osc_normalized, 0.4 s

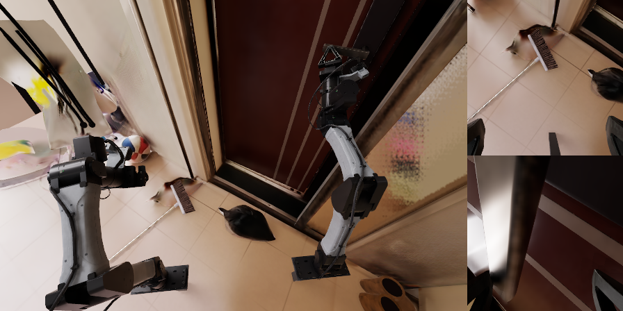R 554 -358 962, 84 -15 52, 37 -55 -75, 83. L 270 369 703, 49 1 -87, 3 -100 1, 98. Camera -91 27 1242, 63 -3 -78, -7 -100 -1

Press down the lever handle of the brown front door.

[-0.002, 0.019, 0.005, 0.005, 0.005, 0.008, -0.70, 0.000, 0.000, 0.000, 0.000, 0.000, 0.000, -1.00]
